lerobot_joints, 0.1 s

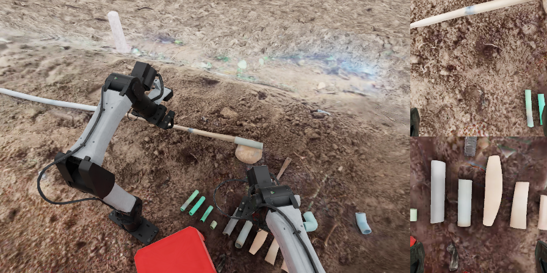R joints 40 71 65 -73 8 36, 189 -134 538, 22 2 -97, 6 -100 0, 91. L joints 13 77 96 -82 5 11, 278 313 670, 45 1 -89, 2 -100 -1, 98. Camera -143 -142 1254, 56 35 -75, 53 -85 0
{"right_j1.pos": 40.2, "right_j2.pos": 71.0, "right_j3.pos": 64.9, "right_j4.pos": -73.2, "right_j5.pos": 7.7, "right_j6.pos": 36.0, "right_grip.pos": 93, "left_j1.pos": 12.8, "left_j2.pos": 77.4, "left_j3.pos": 96.2, "left_j4.pos": -82.5, "left_j5.pos": 4.9, "left_j6.pos": 10.6, "left_grip.pos": 100}

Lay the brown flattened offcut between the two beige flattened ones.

{"right_j1.pos": 48.0, "right_j2.pos": 73.6, "right_j3.pos": 73.3, "right_j4.pos": -76.7, "right_j5.pos": 14.3, "right_j6.pos": 46.2, "right_grip.pos": 100, "left_j1.pos": 12.8, "left_j2.pos": 77.4, "left_j3.pos": 96.2, "left_j4.pos": -82.5, "left_j5.pos": 4.9, "left_j6.pos": 10.6, "left_grip.pos": 100}
